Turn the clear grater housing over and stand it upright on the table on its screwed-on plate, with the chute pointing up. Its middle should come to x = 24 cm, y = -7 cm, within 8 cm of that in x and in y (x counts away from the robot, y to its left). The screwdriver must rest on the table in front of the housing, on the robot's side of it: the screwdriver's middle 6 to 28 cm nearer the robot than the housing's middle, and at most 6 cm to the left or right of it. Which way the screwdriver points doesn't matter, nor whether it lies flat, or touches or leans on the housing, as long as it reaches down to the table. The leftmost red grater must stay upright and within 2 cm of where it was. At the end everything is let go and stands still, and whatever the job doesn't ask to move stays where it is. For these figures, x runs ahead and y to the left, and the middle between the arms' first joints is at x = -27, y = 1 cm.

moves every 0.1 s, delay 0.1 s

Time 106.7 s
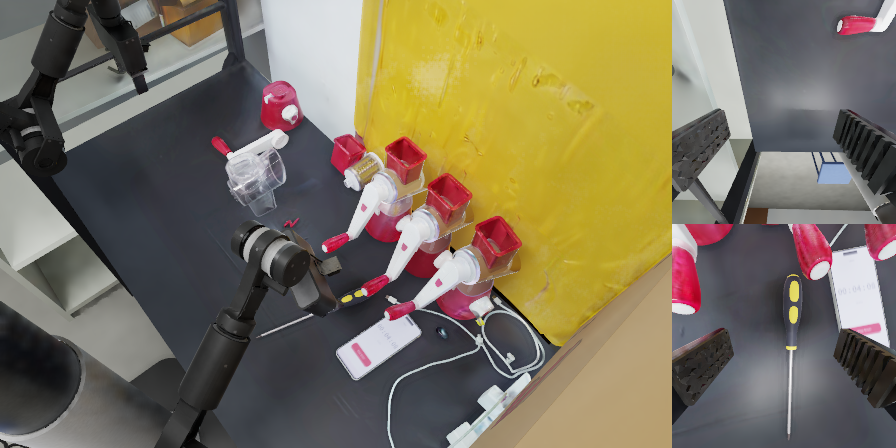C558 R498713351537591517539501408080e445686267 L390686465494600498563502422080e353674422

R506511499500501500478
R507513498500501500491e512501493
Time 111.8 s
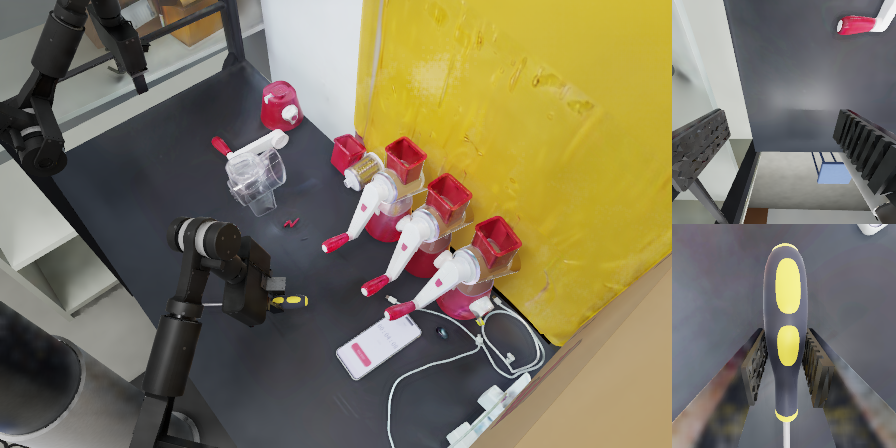C558 R472726348540592499497500400026e439686267 L390686465494600498563502422080e353674422

R493503500500503499490
R491506498500505500490
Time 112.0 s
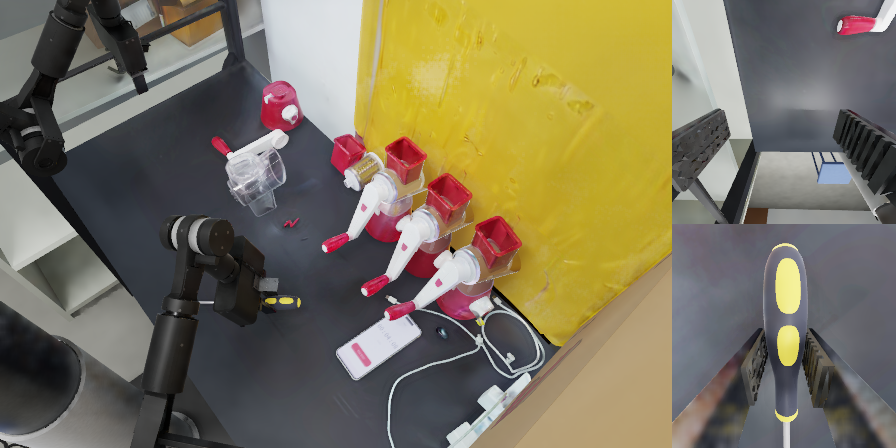C558 R470726348541591498493500400026e439686267 L390686465494600498563502422080e353674422

R488507498500505500490
R492509500e505500500
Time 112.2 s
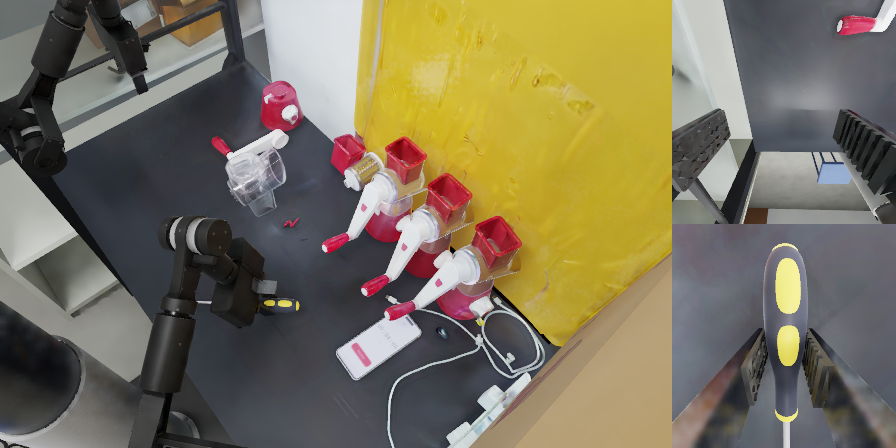C558 R468727347541591496490500400026e438686268 L390686465494600498563502422080e353674422

R497512500e512500498
R503509500
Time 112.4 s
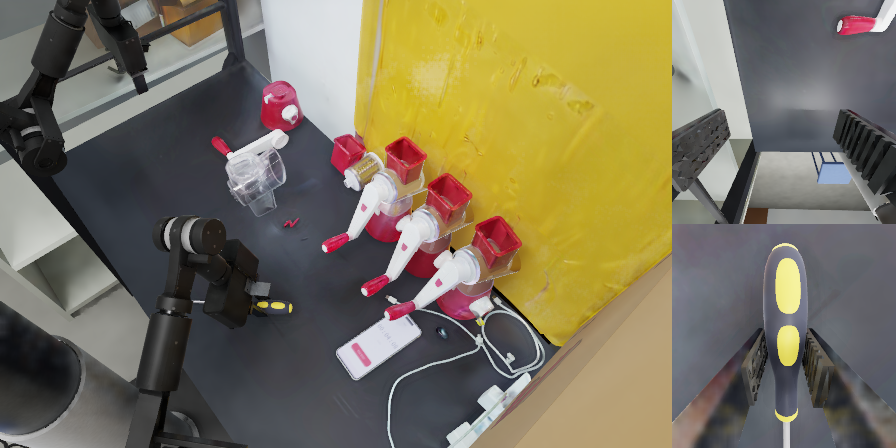C558 R465730347540592496489500401026e438686268 L390686465494600498563502422080e353674422

R501507499
R500503500500500500525
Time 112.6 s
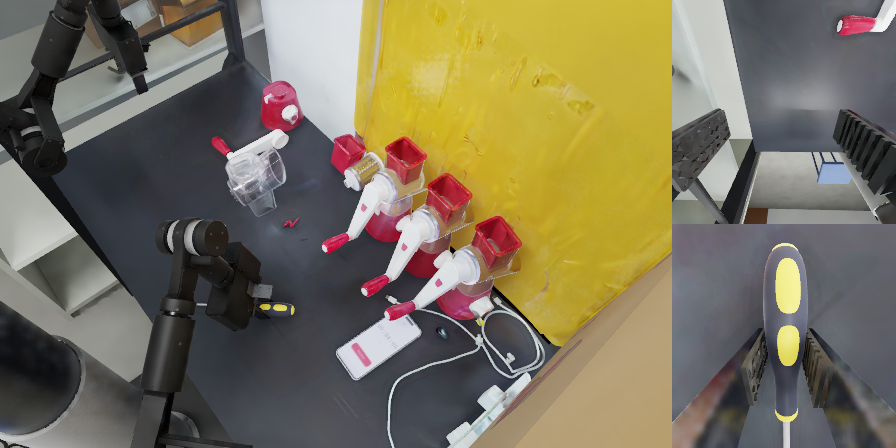C558 R466731347540591495489500401026e440686267 L390686465494600498563502422080e353674422

R500501500500500500525
R500500500500500500517
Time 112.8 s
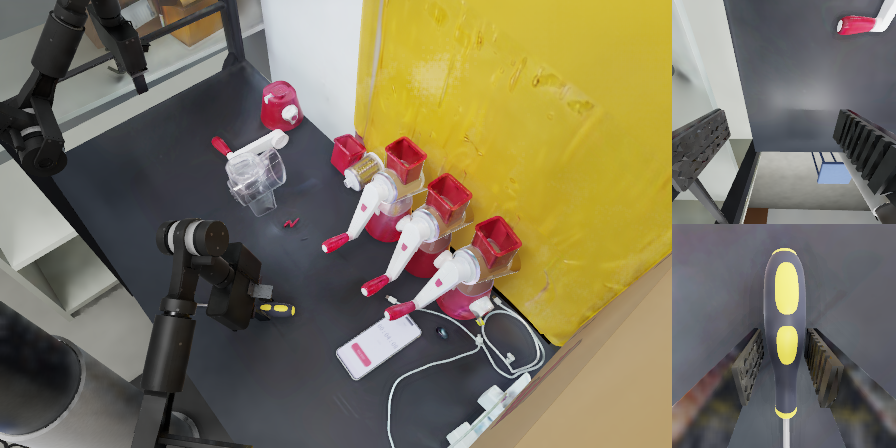C558 R466732347540591495489500401041e440686267 L390686465494600498563502422080e353674422

hold
hold
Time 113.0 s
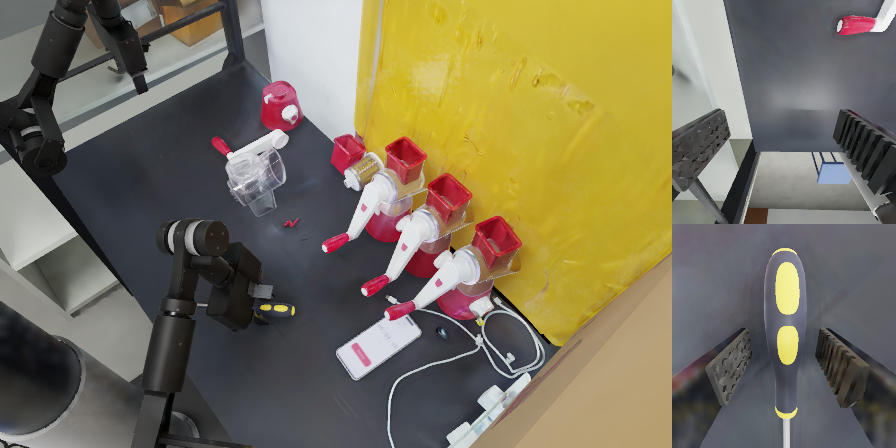C558 R466732347540591495489500401050e440686267 L390686465494600498563502422080e353674422

hold
R496482500500500500510
R492465501500500500510
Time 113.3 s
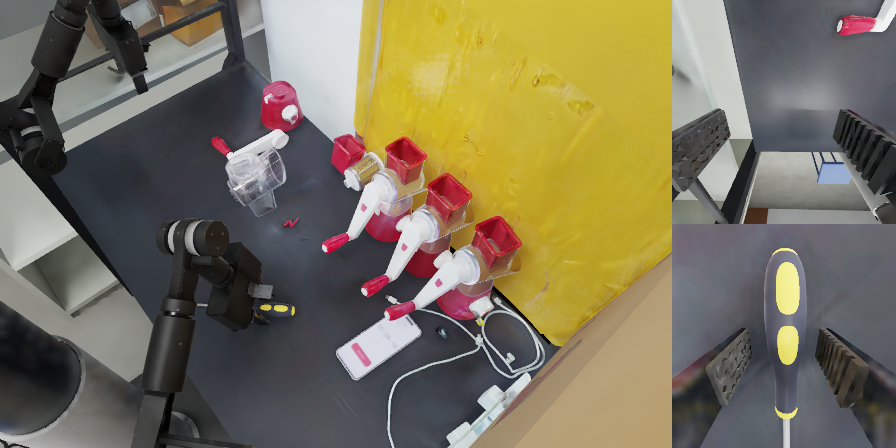C558 R466731347540591495488500401053e440686267 L390686465494600498563502422080e353674422

R505463497501497505523e523496505
R520467490501495509520e536497498
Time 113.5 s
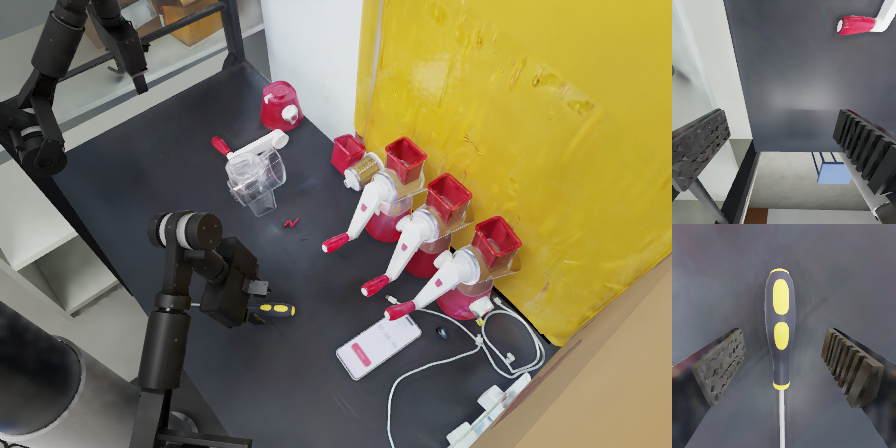C558 R464724346538592495490499401066e442685269 L390686465494600498563502422080e353674422

R526480489501497505507
R519491492501499503500
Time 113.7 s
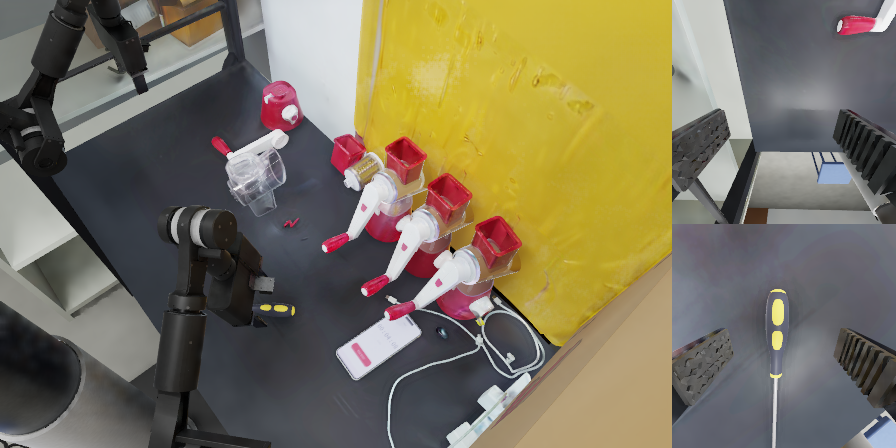C558 R468717344533594498494500400080e448685268 L390686465494600498563502422080e353674422

R513495493500499503500
R513495493500499503500e520498495
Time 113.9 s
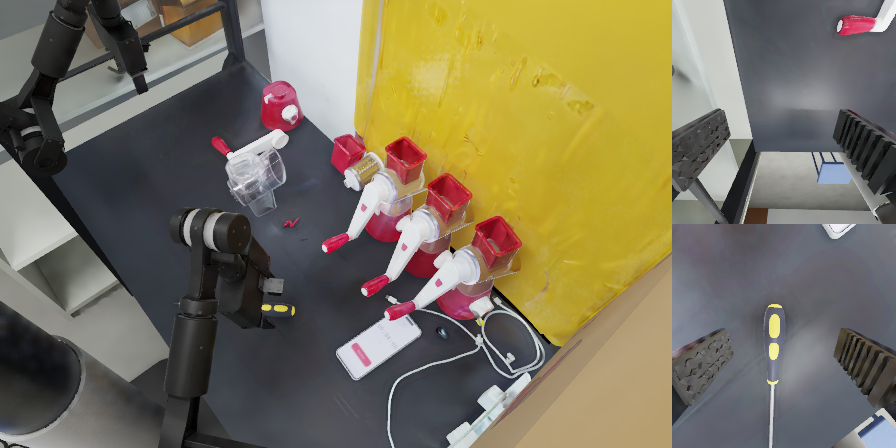C558 R471716343531595498495500400080e451685267 L390686465494600498563502422080e353674422

R513495493500498503500e522498494
R515495492500498503500
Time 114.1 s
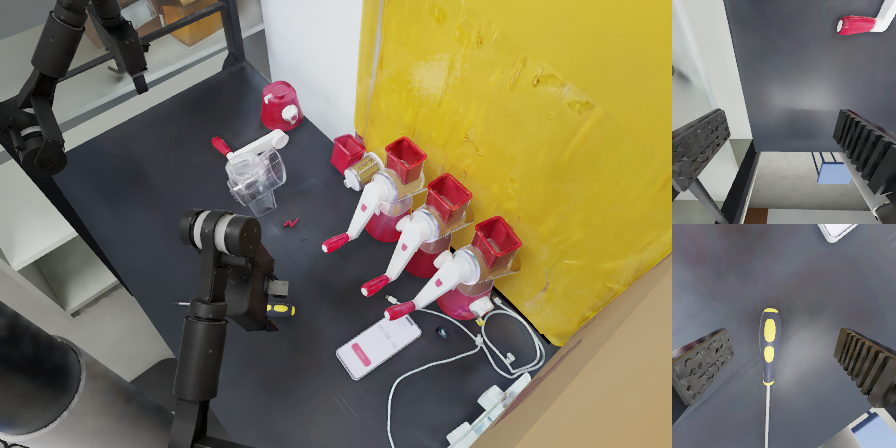C558 R473715341528596498496499400080e454685266 L390686465494600498563502422080e353674422

R514495492500499503500
R512496494500499502500
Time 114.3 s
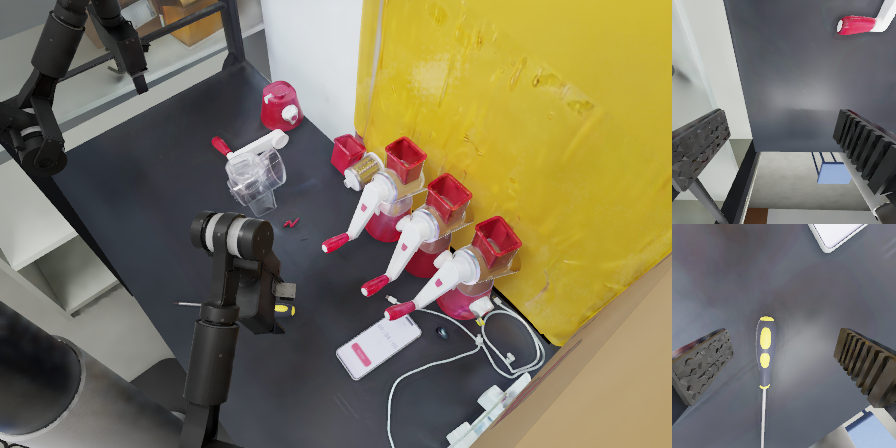C558 R476714340525597499498499400080e457684265 L390686465494600498563502422080e353674422

R512497494500499503500
R512497493500499504500e518497494
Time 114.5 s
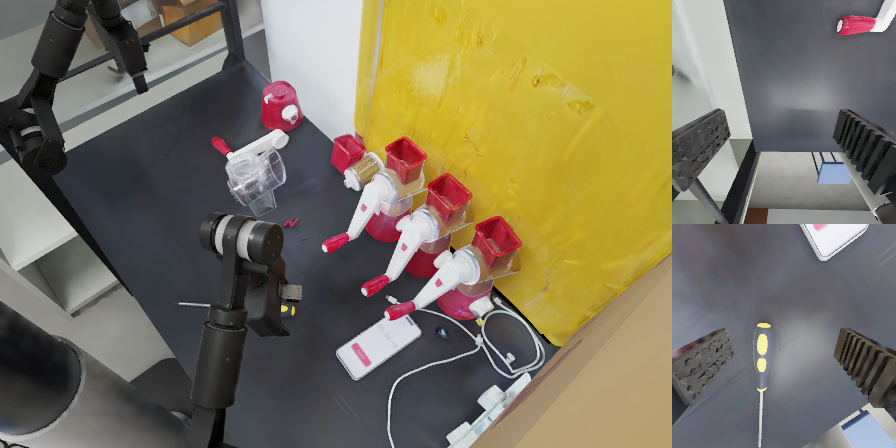C558 R478714338523597499499499400080e460684264 L390686465494600498563502422080e353674422

R513496492500499503500e521497493
R515496492500498502500
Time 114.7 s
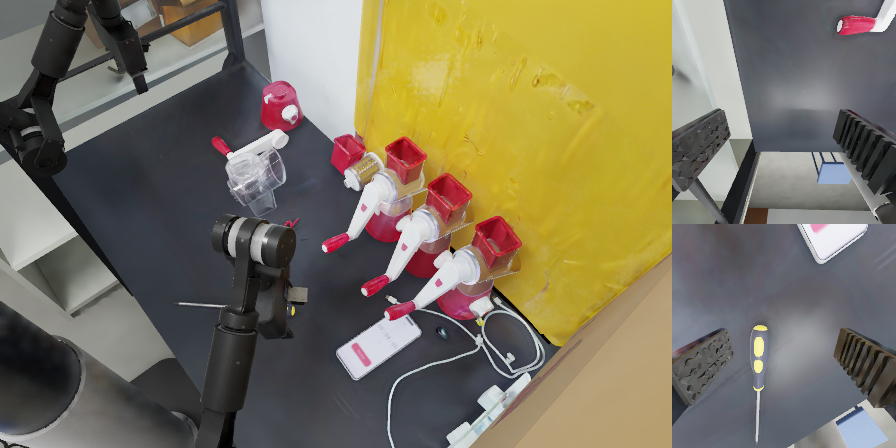C558 R480713337520598499500499400080e463684263 L390686465494600498563502422080e353674422

R514496493500498503500
R514496492500499503500
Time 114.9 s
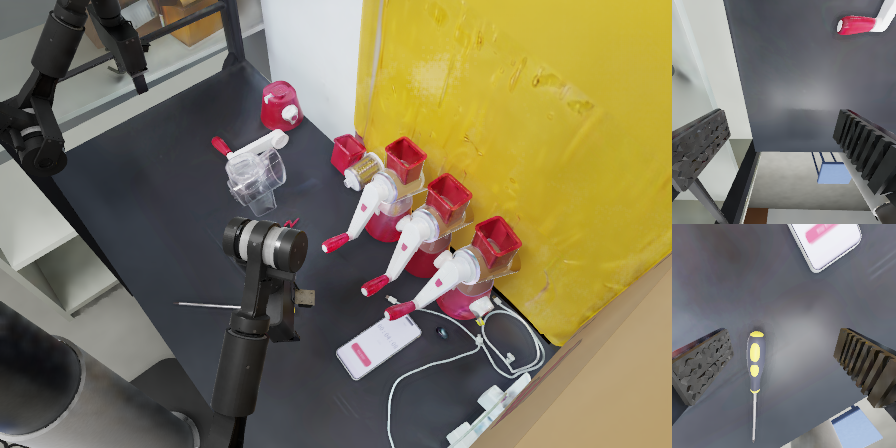C558 R483712335518598499501499400080e466683261 L390686465494600498563502422080e353674422

R514496492500499503500
R511497494500499503500
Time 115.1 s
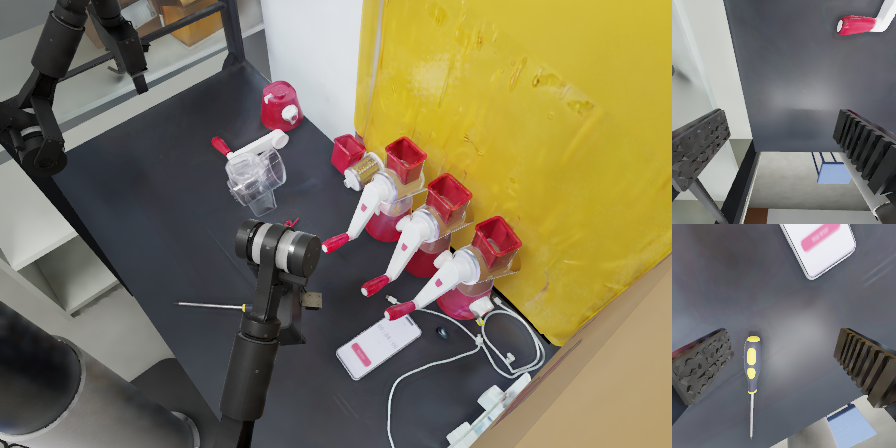C558 R485712334516599500503499400080e468683260 L390686465494600498563502422080e353674422

R511498494500499502500e517495493
R512497493500498503500e520495491
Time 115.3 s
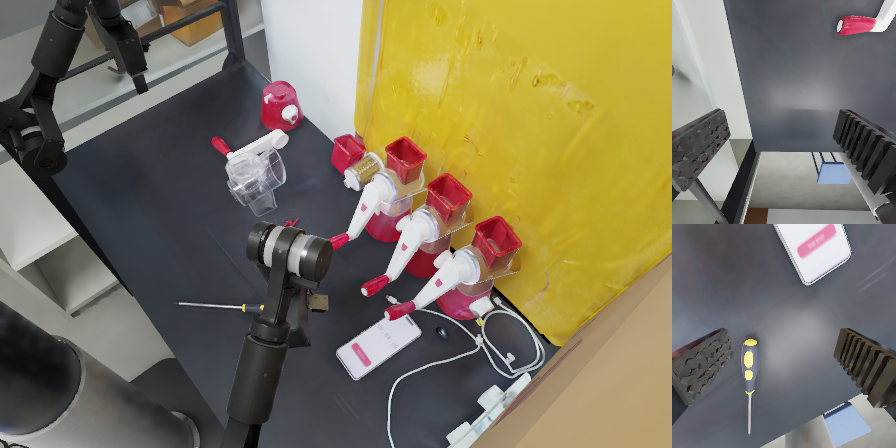C558 R487711333513599500503499400080e470683259 L390686465494600498563502422080e353674422

R515497492500498503500
R514497493
